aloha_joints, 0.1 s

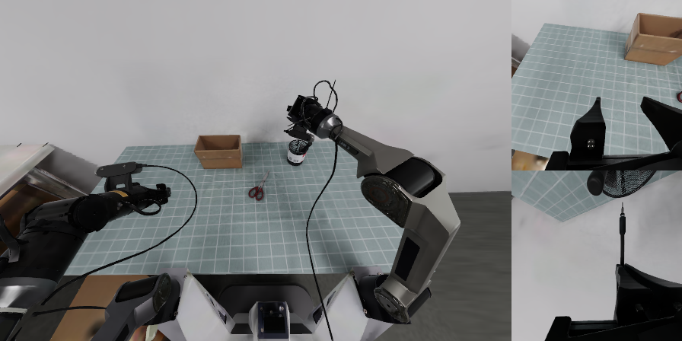R joints 29 119 -111 -56 58 -104, 545 -177 240, 77 -40 -50, 47 88 1, 5. L joints 13 48 -36 0 42 1, 234 341 176, 60 13 -79, 19 -98 -2, 69. Camera 19 30 564, 61 1 -79, 0 -100 -2
[0.219, 0.831, -0.627, -0.008, 0.738, 0.017, 0.69, 0.499, 2.069, -1.937, -0.978, 1.011, -1.818, 0.05]

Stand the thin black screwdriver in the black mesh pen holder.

[0.219, 0.831, -0.627, -0.008, 0.738, 0.017, 0.70, 0.503, 2.066, -1.911, -0.998, 1.001, -1.776, 0.00]
